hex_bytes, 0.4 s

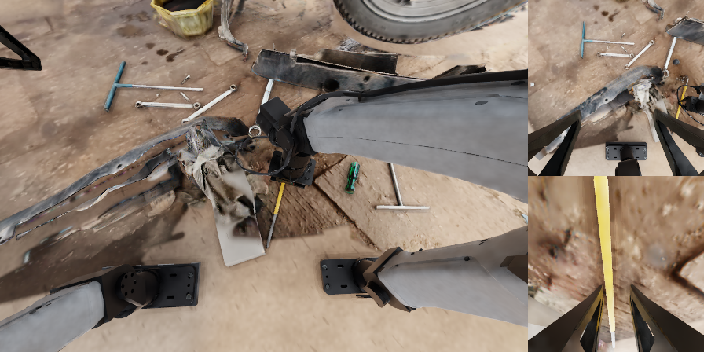R 73 452 148, 2 100 -3, 96 -3 -28, 36. L -297 130 172, -3 89 45, 100 1 5, 98. Camera 476, 2 94 33, 100 -2 0

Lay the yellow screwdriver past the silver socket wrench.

7F280B7F77E4805802A74800800800800800800000
